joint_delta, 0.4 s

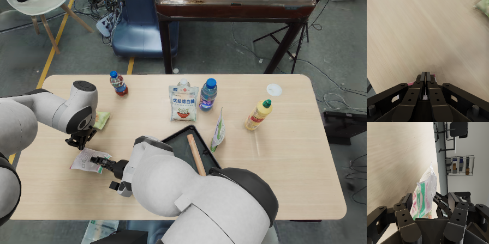R joints 37 37 13 -121 146 131 53, 363 325 72, 21 93 -30, 11 28 95, 60. L joints 22 26 -9 -125 35 124 -111, 432 429 50, -40 34 -85, 67 -53 -52, 1. Camera 223 -32 895, 38 3 -92, 8 -100 -1

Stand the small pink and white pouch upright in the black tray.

R511527500536505507502501 L497500500499492497503499
